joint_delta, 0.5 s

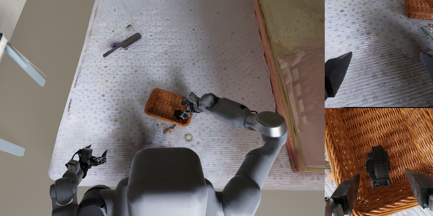R joints 18 53 -85 75 73 -29 -14, 575 -109 92, 24 36 -90, 83 -55 0, 66. L joints 115 -75 -72 -135 -20 31 38, 290 340 252, 77 -21 -60, -25 -97 1, 88. Camera -34 6 1380, 44 1 -90, 2 -100 0

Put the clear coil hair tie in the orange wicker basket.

R503383500631599483653501
